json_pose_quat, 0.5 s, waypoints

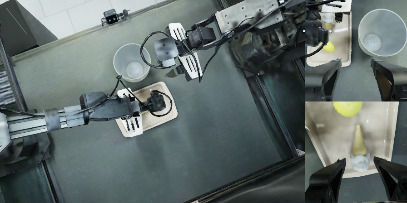R 61 -68 29, 3 -1 -100, 99 -11 4, 54. L -27 86 169, -5 -57 -82, -100 -1 6, 48. Camera 114 -12 744, -10 5 -99, 37 93 1
{"right": {"position": [0.061, -0.068, 0.029], "rotation": [0.016, 0.744, 0.668, 0.009], "gripper": 0.054}, "left": {"position": [-0.027, 0.086, 0.169], "rotation": [0.229, 0.684, -0.666, 0.189], "gripper": 0.048}}

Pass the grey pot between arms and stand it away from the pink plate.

{"right": {"position": [0.002, -0.103, 0.163], "rotation": [-0.087, 0.689, 0.711, 0.112], "gripper": 0.055}, "left": {"position": [-0.027, 0.078, 0.167], "gripper": 0.049}}
